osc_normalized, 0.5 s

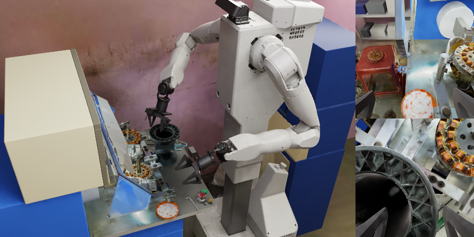R 428 -165 184, 35 23 -91, 53 -85 -1, 65. L 447 251 213, 93 0 -37, 0 -100 0, 90. Camera 895 1433 1374, -28 -78 -56, -94 34 0

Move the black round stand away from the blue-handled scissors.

[0.013, 0.010, -0.102, -0.005, 0.004, -0.003, -0.46, 0.000, 0.000, 0.000, 0.000, 0.000, 0.000, -0.99]
